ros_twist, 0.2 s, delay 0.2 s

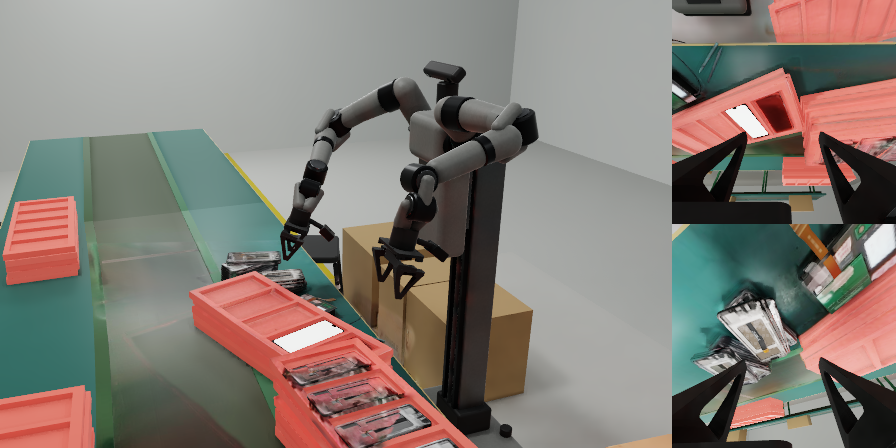R 446 -50 137, 32 -3 -95, 41 90 11, 88. L 368 467 249, 25 0 -97, 2 100 1, 89. Camera 929 1630 860, -33 -88 -34, -94 35 0

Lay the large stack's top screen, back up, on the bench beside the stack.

right_twist: {linear: {x: 0.092, y: -0.256, z: 0.009}, angular: {x: -0.26, y: -0.11, z: 0.32}}
right_gripper: {position: 0.090}
left_twist: {linear: {x: 0.000, y: 0.000, z: 0.000}, angular: {x: 0.00, y: 0.00, z: 0.00}}
left_gripper: {position: 0.089}
